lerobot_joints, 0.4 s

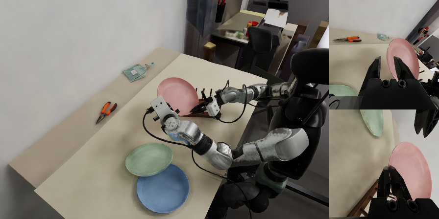R joints -55 -29 50 -21 -18 50 30, 355 44 123, 69 57 -45, 58 -6 81, 3. L joints -60 35 13 23 -31 62 -36, 441 150 193, 74 -62 -26, -48 -76 44, 26. Camera 93 643 753, 40 -60 -69, -83 -56 0
{"right_j1.pos": -54.8, "right_j2.pos": -29.1, "right_j3.pos": 50.5, "right_j4.pos": -21.0, "right_j5.pos": -17.9, "right_j6.pos": 50.2, "right_j7.pos": 30.1, "right_grip.pos": 4, "left_j1.pos": -60.0, "left_j2.pos": 35.3, "left_j3.pos": 12.9, "left_j4.pos": 22.5, "left_j5.pos": -31.1, "left_j6.pos": 62.4, "left_j7.pos": -36.5, "left_grip.pos": 31}

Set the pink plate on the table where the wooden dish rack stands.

{"right_j1.pos": -55.3, "right_j2.pos": -28.9, "right_j3.pos": 50.3, "right_j4.pos": -21.1, "right_j5.pos": -18.3, "right_j6.pos": 50.4, "right_j7.pos": 29.9, "right_grip.pos": 0, "left_j1.pos": -60.0, "left_j2.pos": 35.3, "left_j3.pos": 12.9, "left_j4.pos": 22.5, "left_j5.pos": -31.1, "left_j6.pos": 62.5, "left_j7.pos": -36.4, "left_grip.pos": 31}
